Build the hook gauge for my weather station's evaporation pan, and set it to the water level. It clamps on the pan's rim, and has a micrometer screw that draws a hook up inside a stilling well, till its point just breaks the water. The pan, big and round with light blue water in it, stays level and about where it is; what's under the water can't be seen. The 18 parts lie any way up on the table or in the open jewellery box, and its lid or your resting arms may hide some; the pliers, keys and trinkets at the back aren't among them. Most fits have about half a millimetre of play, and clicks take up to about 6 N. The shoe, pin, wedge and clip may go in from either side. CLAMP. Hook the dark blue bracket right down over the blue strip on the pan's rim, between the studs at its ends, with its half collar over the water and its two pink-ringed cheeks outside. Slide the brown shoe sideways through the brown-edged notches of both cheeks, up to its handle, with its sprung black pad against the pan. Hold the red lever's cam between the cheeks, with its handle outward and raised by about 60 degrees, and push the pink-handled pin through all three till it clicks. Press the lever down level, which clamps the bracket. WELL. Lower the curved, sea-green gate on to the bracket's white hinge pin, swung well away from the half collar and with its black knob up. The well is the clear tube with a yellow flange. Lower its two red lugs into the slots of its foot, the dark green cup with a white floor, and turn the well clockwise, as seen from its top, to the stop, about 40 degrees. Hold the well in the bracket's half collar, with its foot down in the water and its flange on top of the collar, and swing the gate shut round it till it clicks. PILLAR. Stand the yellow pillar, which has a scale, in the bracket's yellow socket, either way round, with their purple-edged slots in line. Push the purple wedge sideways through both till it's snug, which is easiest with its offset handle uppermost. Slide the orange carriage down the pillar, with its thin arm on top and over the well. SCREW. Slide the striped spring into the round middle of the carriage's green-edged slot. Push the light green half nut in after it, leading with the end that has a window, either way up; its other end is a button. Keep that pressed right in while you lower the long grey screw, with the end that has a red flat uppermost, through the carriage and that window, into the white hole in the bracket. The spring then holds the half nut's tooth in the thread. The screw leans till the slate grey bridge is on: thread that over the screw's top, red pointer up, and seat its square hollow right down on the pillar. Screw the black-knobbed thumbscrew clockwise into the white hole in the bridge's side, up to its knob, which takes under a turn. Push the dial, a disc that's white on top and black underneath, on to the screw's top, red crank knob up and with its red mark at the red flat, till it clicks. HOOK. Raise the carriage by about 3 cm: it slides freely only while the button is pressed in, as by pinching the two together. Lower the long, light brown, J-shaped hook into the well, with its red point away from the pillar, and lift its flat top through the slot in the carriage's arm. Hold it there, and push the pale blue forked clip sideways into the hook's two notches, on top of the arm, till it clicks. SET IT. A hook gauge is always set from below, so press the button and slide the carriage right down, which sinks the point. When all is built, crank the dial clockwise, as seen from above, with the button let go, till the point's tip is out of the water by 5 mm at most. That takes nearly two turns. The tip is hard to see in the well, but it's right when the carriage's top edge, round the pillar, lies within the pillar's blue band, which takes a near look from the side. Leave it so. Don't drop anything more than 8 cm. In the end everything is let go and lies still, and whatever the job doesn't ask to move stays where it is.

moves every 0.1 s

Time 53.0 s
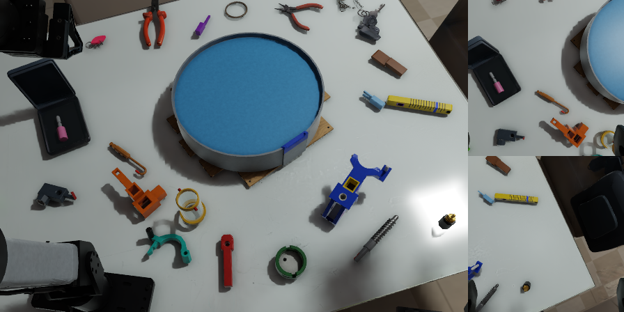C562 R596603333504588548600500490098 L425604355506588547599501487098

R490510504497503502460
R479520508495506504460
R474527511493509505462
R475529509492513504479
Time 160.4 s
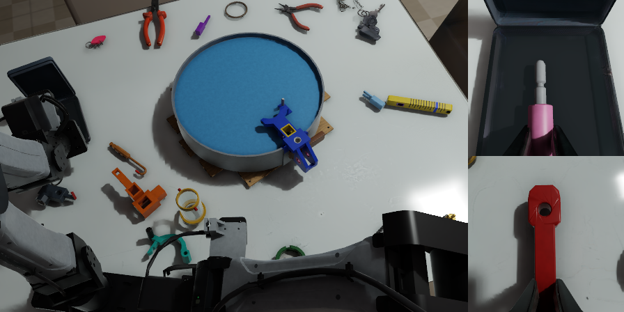C562 R487675294499591542600499502013 L396679364472570566592502538016

R511467530479507507490
R512468526477506508490
R512469520476504510490 L506487499
R512469517476503512490 L511473500
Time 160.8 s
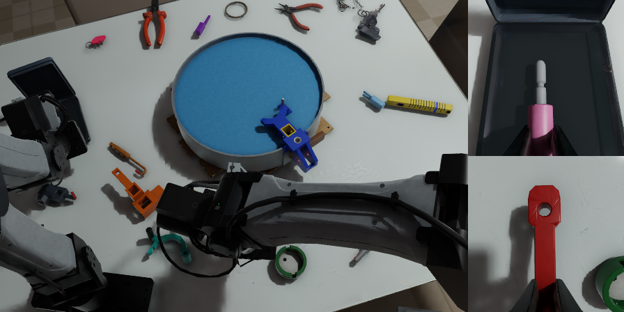C562 R492669304501597523600501492013 L396680363472571565592502538016

R505474509483501511490 L508471503502500500490
R503475505486500512490 L516465512507502501490
R504475504486500512490 L526467513506503500490
R508472508486501513490 L535466512506503499490
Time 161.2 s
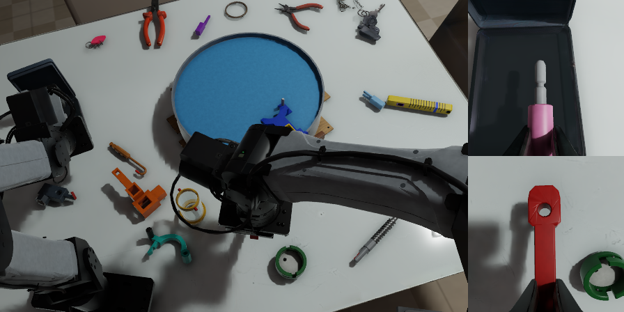C562 R497664308494600502599506486013 L404673361475573564594502535016

R503474508491501512490 L523470512506501500490
R503473506491500513490 L523472510505500500490
R505472505490501513490 L529475507503500499490
R509469509489502515490 L538472507503502499490
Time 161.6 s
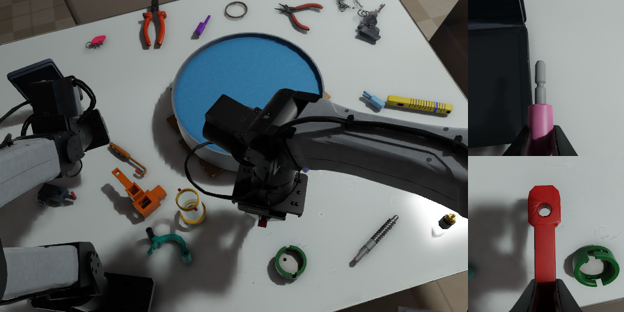C562 R501660312487599491597511481013 L414669362479574564595501530016

R504473507493501513490 L525473509505500499490
R504472505493501514490 L525475507504499500490
R506471505492501515490 L530477503501500500490
R510467508491503517490 L539476502501501500490
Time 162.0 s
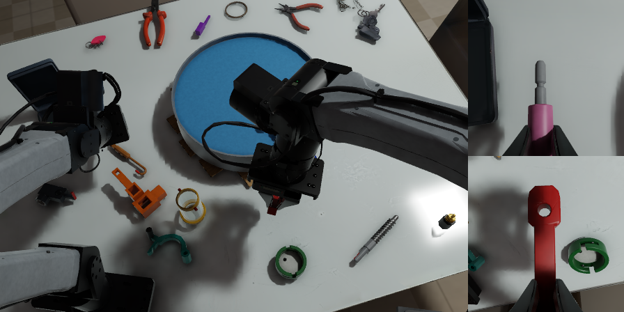C562 R505655315478596482595517475013 L425666361481577561597503526016

R504471506494502515490 L526476506504499500490
R503470504495501516490 L525476504504499501490
R505469504494501516490 L530478499502500502490
R509466508493503518490 L539478498501502503490
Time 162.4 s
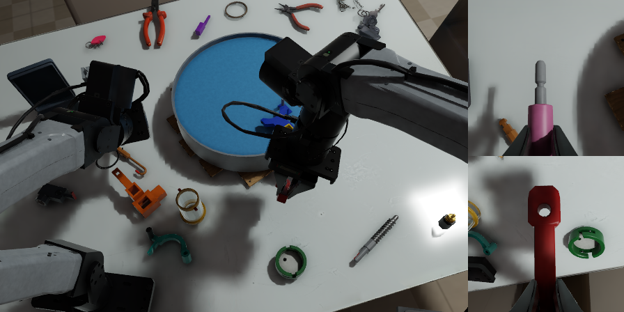C562 R508651316469592475592523470013 L434663360482578560597505522016

R504471506497502516490 L526480502503499501490
R503471505497502517490 L525482500502499503490
R506469503496502517490 L529484495501500505490
R510467507495504519490 L539482494501502506490
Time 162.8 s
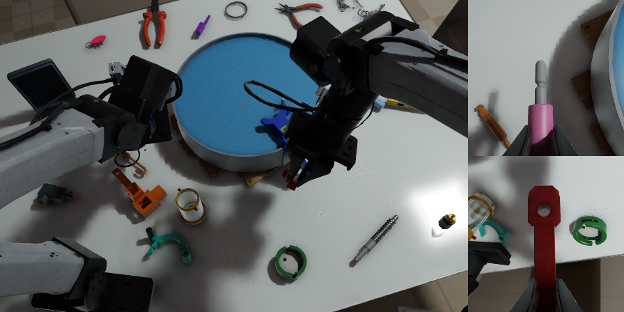C562 R512645320456585470587531462013 L446660357481579558598511516016

R505471506498503516490 L527483498503500504490
R504470505499502517490 L526483498505500504490
R505469504498503518490 L529483493505501507490
R509467508498505520490 L537482490504503508490
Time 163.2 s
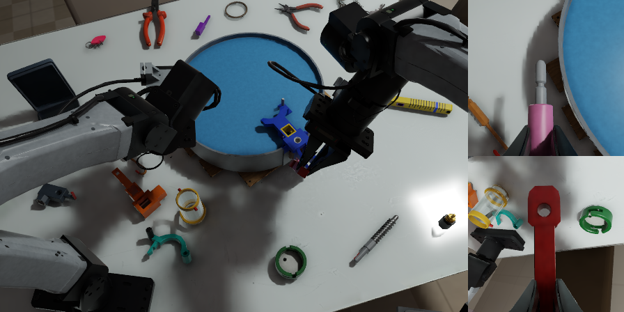C562 R516640322445577468580538455013 L457658354479578558598519510016

R505472506500503517490 L526483496505501505490
R505473505501503517490 L526482497507501504490
R507473505500504518490 L529482492508503507490
R511471508499507520490 L538482488508505508490
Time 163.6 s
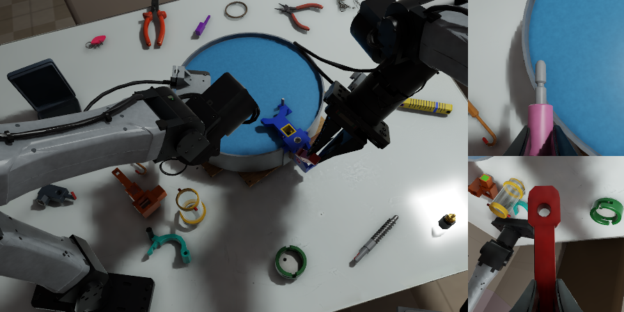C562 R520636325434568468572546448013 L467655350476576561596527504016

R507475505501505516490 L526484493508502505490
R506480504500504516490 L526484493509502504490
R508483503498505517490 L529483490510504506490
R513486507497507518490 L538483486510507507490
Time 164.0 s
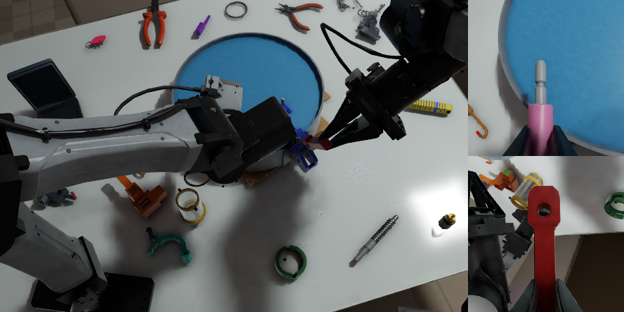C562 R524632329424559472562553443013 L476653345475571566594535498016

R508490504497505515490 L527485492509504504490
R506504501494504513490 L527485491511504503490
R507518500490505512490 L530486486512506505490
R511529501487506512490 L538486481512509506490
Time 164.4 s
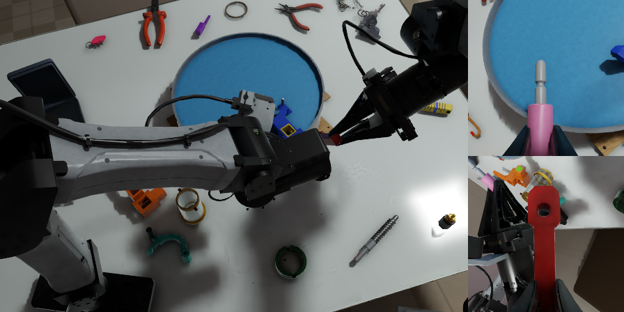C562 R527635330418550473554555436013 L486652340476565572591542493016

R507522501490505510490 L527487488510506503490
R500518501495502508490 L527487488511506502490
R495516502497501506490 L529488485512507503490
R495519501496501505490 L535490481512508504490
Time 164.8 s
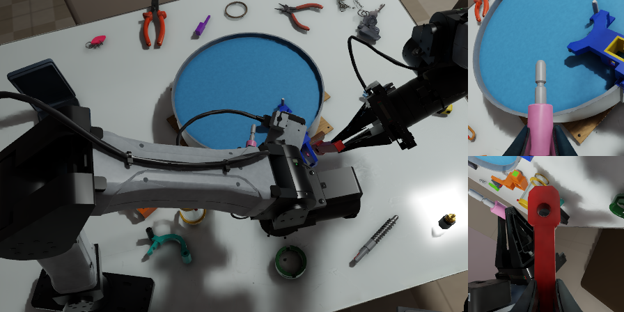C562 R528641331415545472551553432013 L495651334479558578587548488016

R495517498495501504490 L528491485511507502490
R495512498495501504490 L524492491510505500490
R495508498496501504490 L521493493510504500490
R495507499497501504490 L520495494509504501490
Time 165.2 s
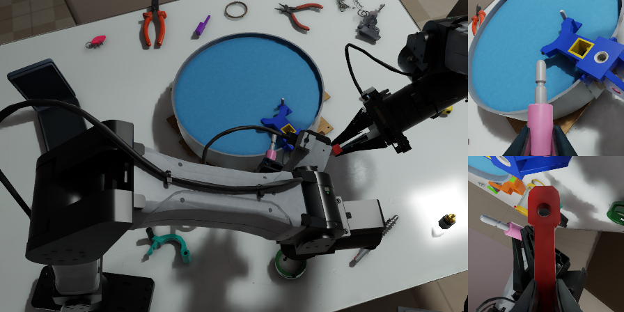C562 R528645332415544471550552431013 L502651331482553583585550486016

R495506499497501504490 L517496494508504501490
R495505498497501503490 L515494495507504500490
R495504497497501503490 L514493496506503500490
R495504497497501503490 L514493496506503500490
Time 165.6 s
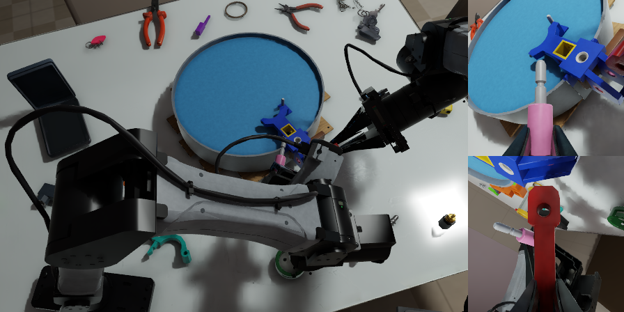C562 R528646333415544472550553431013 L506653329484550585584552485016

R495504496496501503490 L513494495506503500490
R495504496496501503490 L512495495506504501490
R495504495495501503490 L511494495505503500490
R495504495495501503490 L509493497505502500490
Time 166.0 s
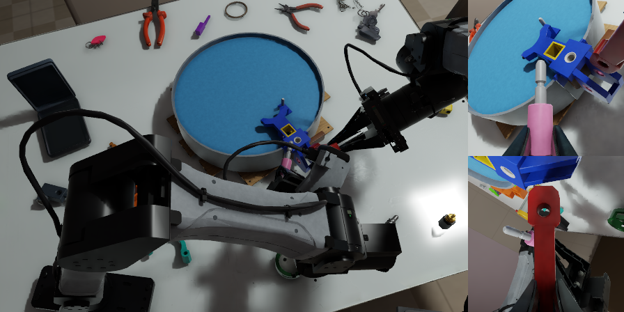C562 R528647333415544472550553431013 L508654328485548586583554485016

R495503495496501503490 L507492498504502500490
R495503495496501503490 L505492498504502500490
R496502496497501503490 L505492498504502500490
R497500498498501502490 L505492498504502500490
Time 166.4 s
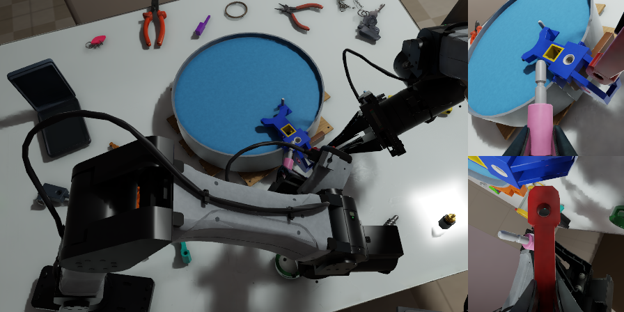C562 R527648332414542471548552429013 L509653328485546587583554485016

L505493499503501499490
L503496500
hold
hold
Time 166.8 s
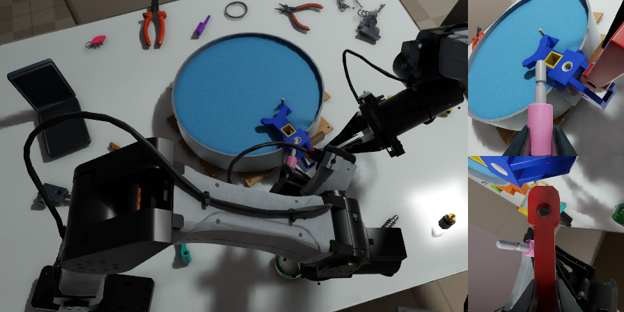C562 R526647332413541472547551429013 L510652328486545588583554486016

hold
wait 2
R500503501
R500506502501499499490
R500507502
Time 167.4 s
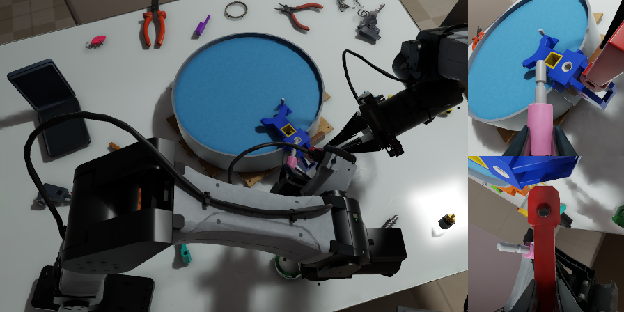C562 R526648332413541472547552429013 L510651328486544589583554486016

R500508502
R500507503
R500505502
R500503501
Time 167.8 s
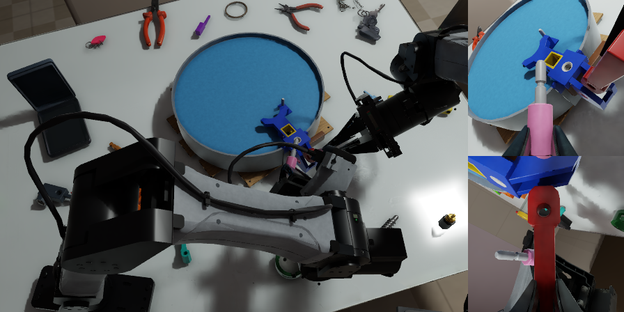C562 R526650333413541471548552429013 L510651328486544589583554486016

R501502501
R501502501
R501502501
R501502501
R501502501
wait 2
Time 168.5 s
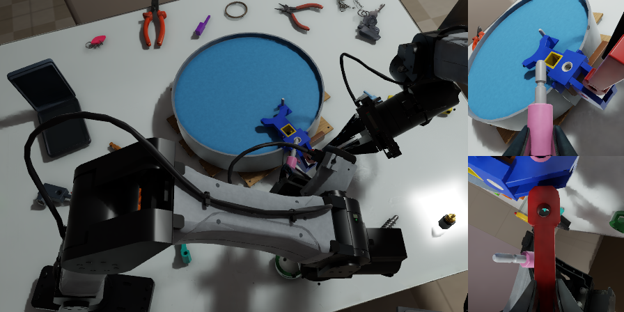C562 R526650333414541471548551429013 L510651328486544589583554486016

hold
hold
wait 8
R500501502500499500490
R499502503
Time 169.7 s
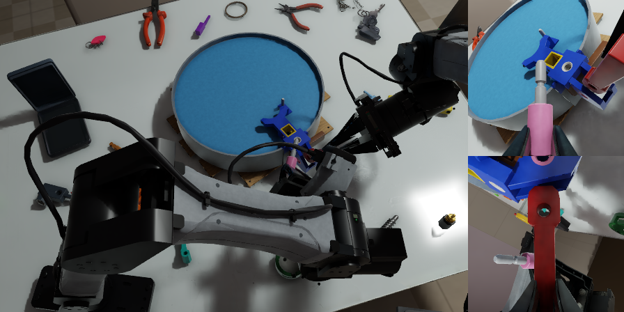C562 R526651333414542471549552430013 L510651328486544589583554486016

R499504503
R499502500
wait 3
R498504502
R497508504
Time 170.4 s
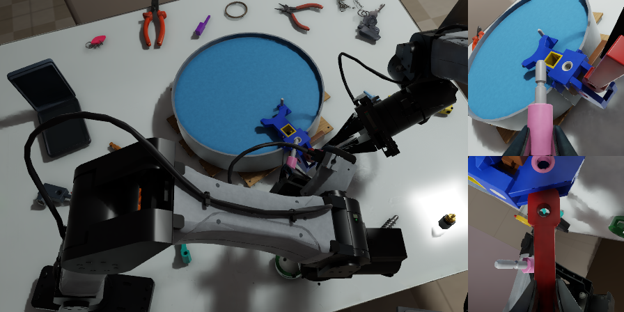C562 R526652334414542471549552430013 L510652328486545588583554486016

R496510504
R496510504
R497507503
R497506502
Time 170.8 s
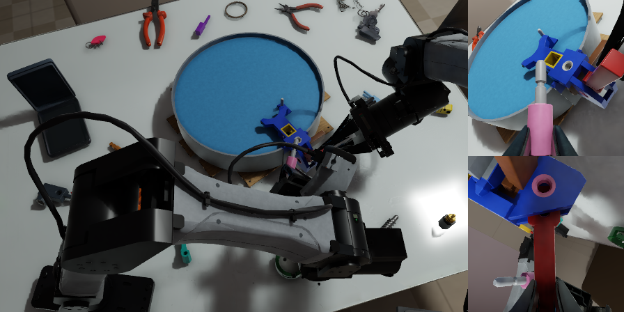C562 R525655335414542470549553431013 L510652328486545588583554486016

R497506502
R497505502
R497505502
R497505503
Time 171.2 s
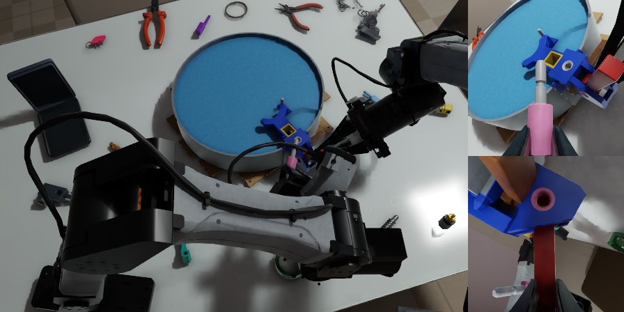C562 R524657336414542470550553431013 L510652328486545588583554486016

R497503502
R498502501
hold
hold
hold
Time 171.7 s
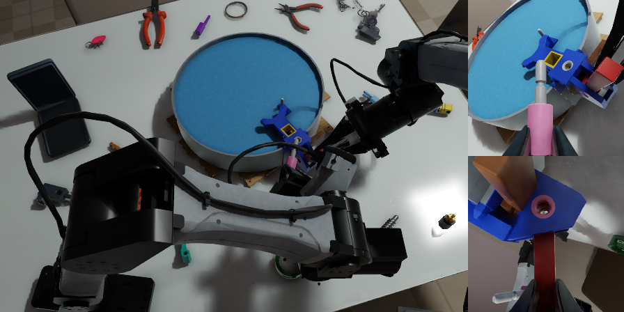C562 R524658337414542470550552431013 L510652328486545588583554486016

hold
hold
hold
hold
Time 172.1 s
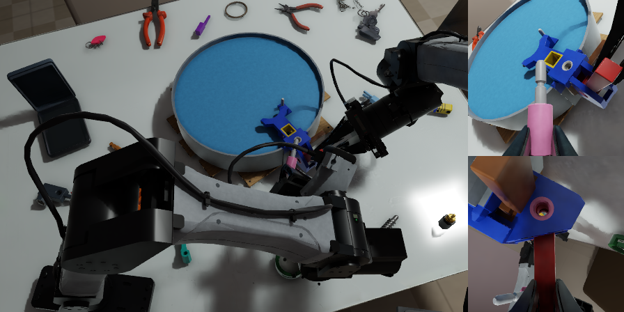C562 R524658337414542470550551430013 L510652328486545588583554486016

hold
hold
R500498500
R499497500
R499497500
R500498500
R500498500
R500498500
R500498500
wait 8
L491505501493503499490
L483509501486506499490
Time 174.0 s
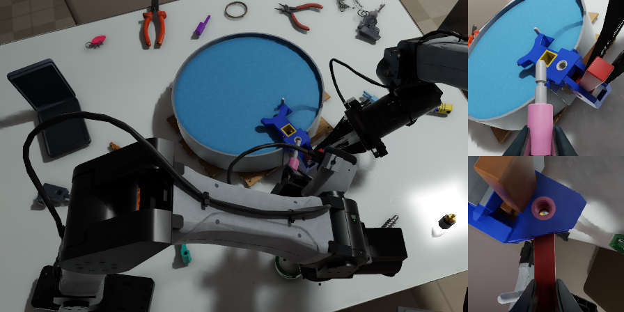C562 R524658337414542470549551430013 L511654328489547587584551483016

L474511500481510501490
L472508500480513501490
L474510499481517501490
L477514496483520502490
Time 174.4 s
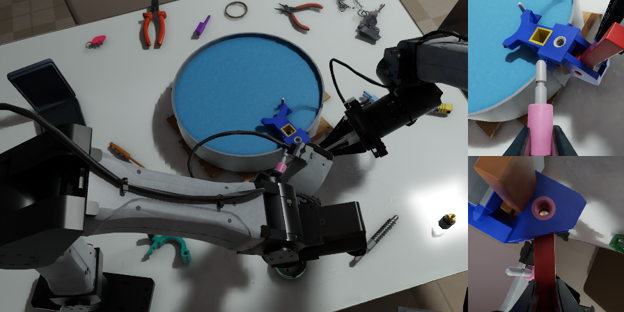C562 R524658337414542470549551430013 L506656327501561579585541467016

L480515494485523502490
L483515493488524502490
L485514493491525501490
L487513493493526499490
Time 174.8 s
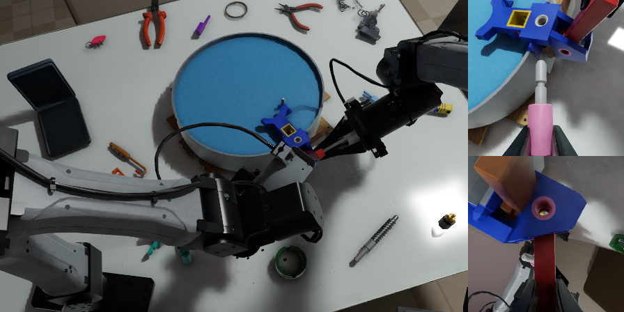C562 R524658337414542470549551430013 L502660326523569568576530443016

L488512494496527498490
L489512494499527498490
L492516500501525499490
L493521505502522501490
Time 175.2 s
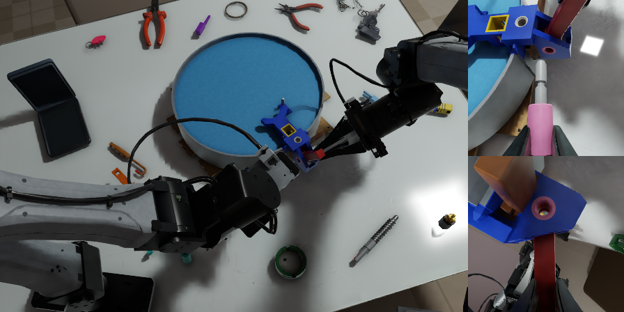C562 R524658337414542470549551430013 L502662327543566561564525427016

L493519503502516503490
L497517501500512504490
L502515502499508503490
L502515504499504502490
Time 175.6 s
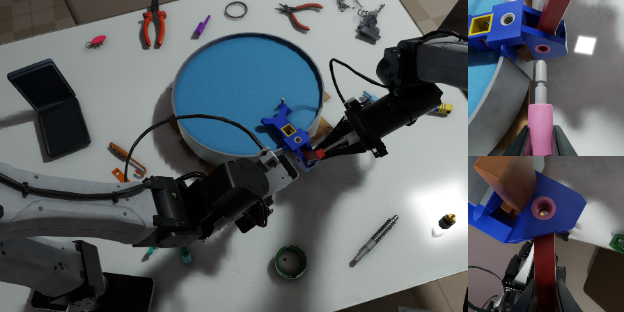C562 R524658337414542470549551430013 L502666329548567557556527421016

L501512504499503501490
L501507504
L501506505
L502506505
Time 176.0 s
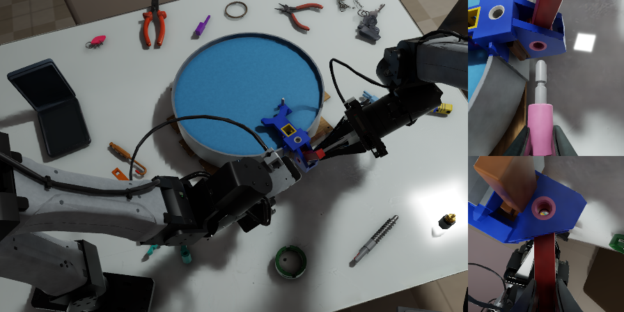C562 R524658337414542470549551430013 L503669330548567556554528421016

L503505506
L503503505
L503500504
L503497504
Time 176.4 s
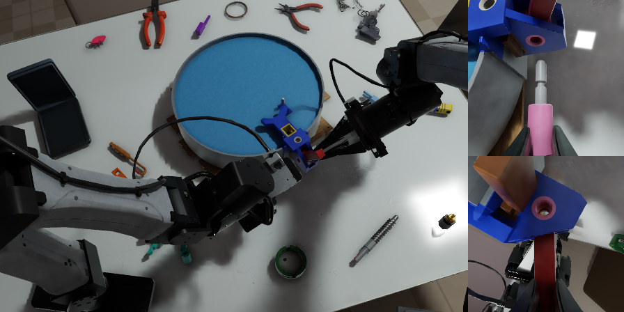C562 R524658337414542470549551430013 L504671330547568556554528420016

L503496504
L503495503
L503495503
L503495503
L502496503
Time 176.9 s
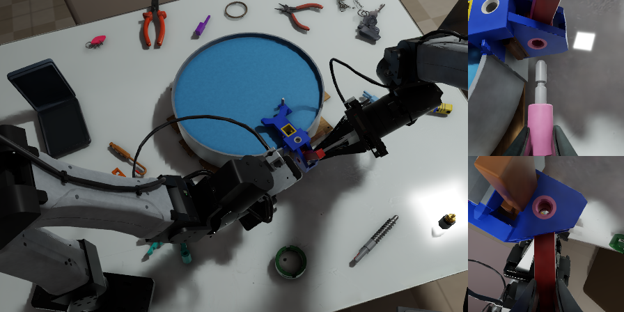C562 R524658337414542470549551430013 L504671331548568556554528420016

L502497501
L501497500
L501498500
L501497501
L501497501
L500498501
L500498500
L500498500
L500498500
hold
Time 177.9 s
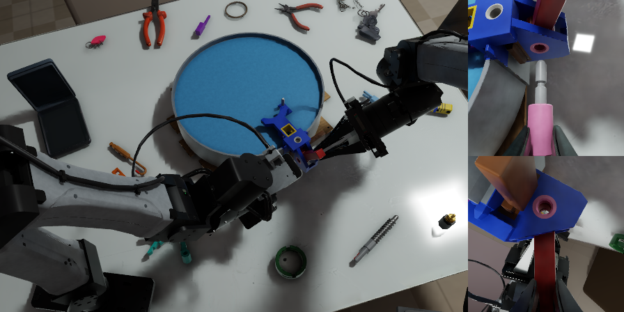C562 R524658337414542470549551430013 L504670331549567556554527420016

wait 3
L502500502
L504500504499499500490
L505500504
L505502504
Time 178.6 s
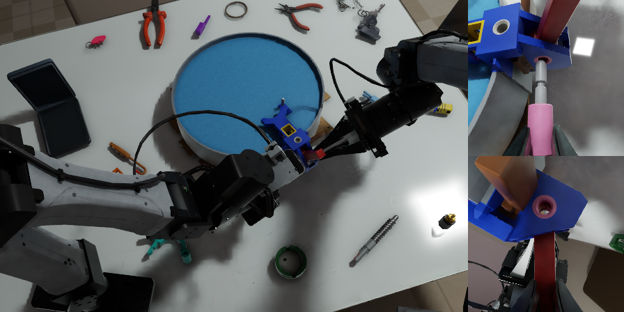C562 R524658337414542470549551430013 L506668332550566557555527421016

L503506503
L501508502
L501508501
L500508500
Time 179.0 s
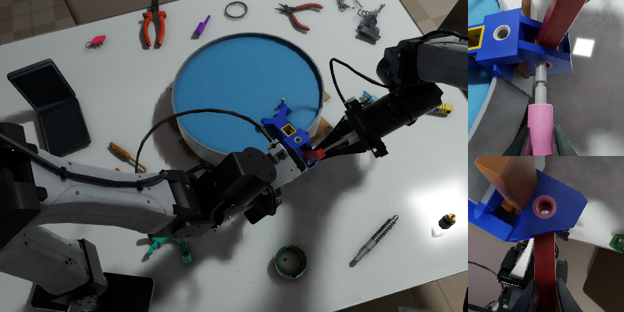C562 R524658337414542470549551430013 L506668333550566556555527421016

L500508500
L500507501
L500507500
L499505500
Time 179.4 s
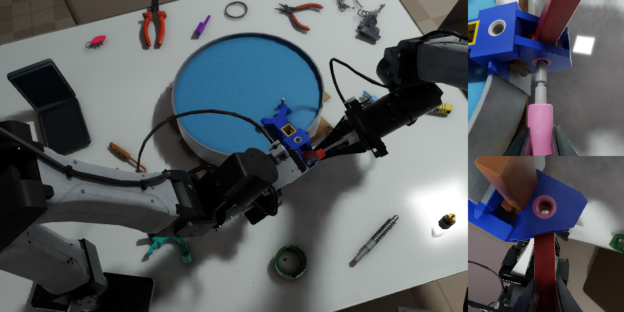C562 R524658337414542470549551430013 L506669333549567556554527421016

L499503500
hold
hold
hold
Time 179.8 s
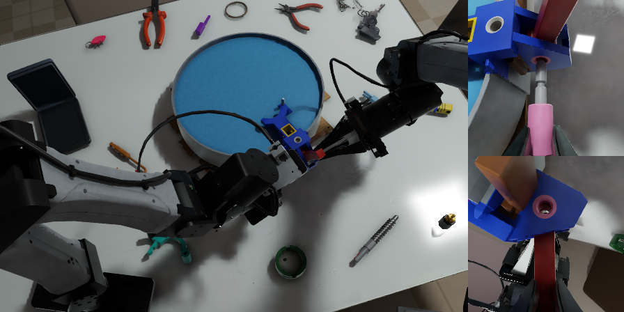C562 R524658337414542470549551430013 L506670333548567556554527421016

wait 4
L501500501
L502500501500499500490
L503500502
L504500502
L503500501
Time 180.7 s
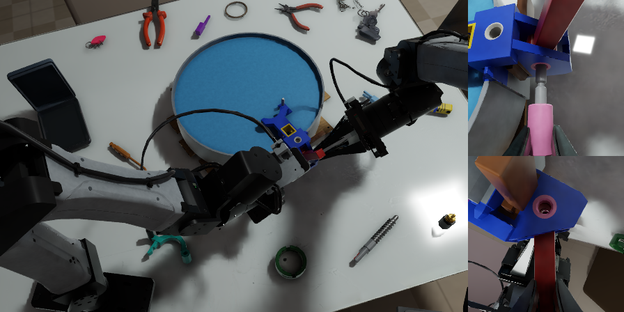C562 R524658337414542470549551430013 L507670334548567556555527421016

hold
hold
hold
L502501501
L503502502500500499490
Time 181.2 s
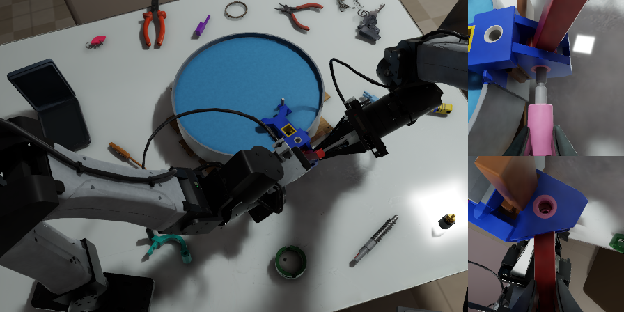C562 R524658337414542470549551430013 L508670334548567556555527421016

L505501504
L506501504
L505501503
L503501502
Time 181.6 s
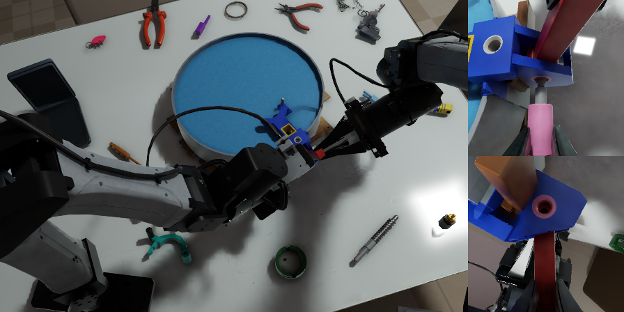C562 R524658337414542470550551430013 L509670335548567556556526421016

hold
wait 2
L502501502
L503502503
L504502504
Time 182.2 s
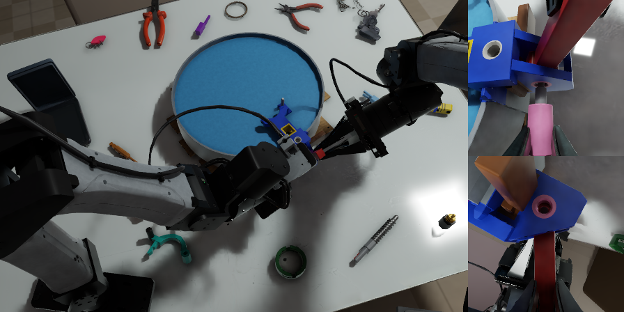C562 R524658337414542470550551430013 L510670336548567557556526421016

L504502503
L504501504
L505501504
L503501503
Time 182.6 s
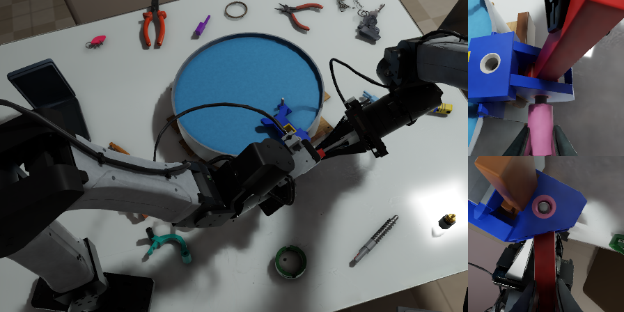C562 R524658337414542470550551430013 L512670337548567557556526421016

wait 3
L501501502
L503501503
L504500503
L506498504
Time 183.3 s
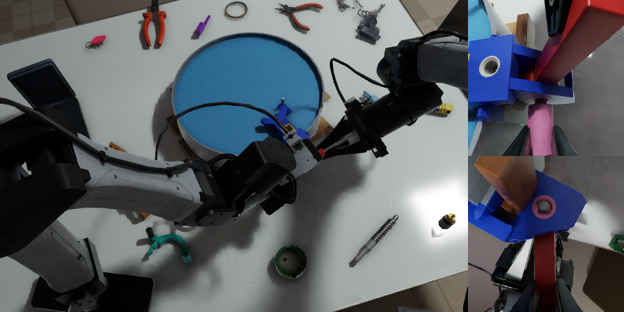C562 R524658337414542470550552430013 L513670338548567556556526421016

L506498504
L504499503
L503499502
L503499502
L502499502
L502499502
L503499502
L503499502
L502499502
L502499502
L503499502
L503499502
L503499502
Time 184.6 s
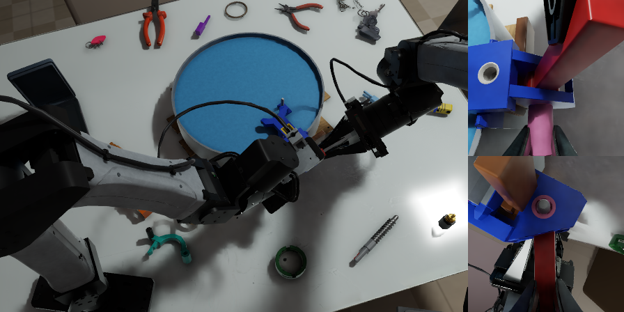C562 R524658337414542470550552430013 L513670338548567556556526421016

L503499502501501499514
L503499502501501499509
L502499502501501500506
hold
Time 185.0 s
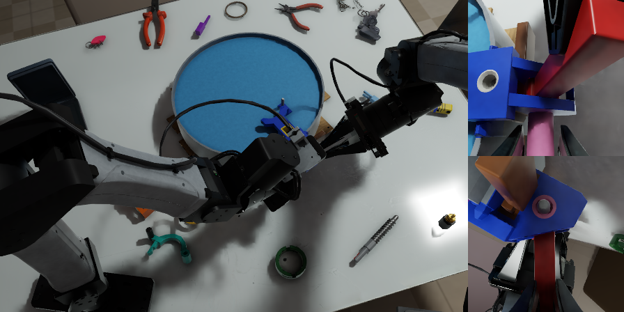C562 R524658337414542470549551430013 L514670339549567556556526421025

hold
hold
hold
hold
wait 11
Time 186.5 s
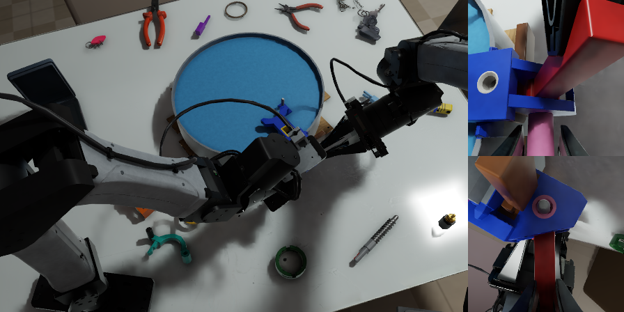C562 R524658337414542470549551430013 L514670339549567556555526421025

R500500500500500500514
R500500500500500500514
R500501500500499500511
R503505499501498496500
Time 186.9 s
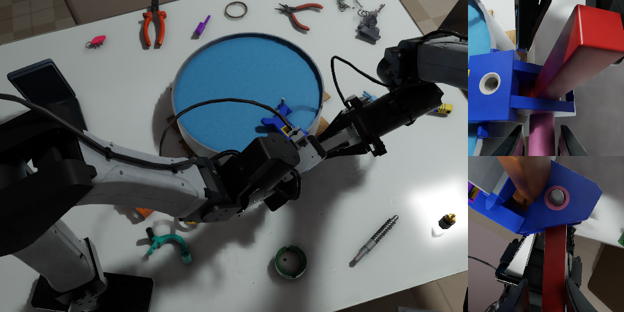C562 R523656337412538471546553429025 L514669339549566556556526421025

R503507499501498495500
R503507499501498495500
R503506499500498496500
R503505499500499497500
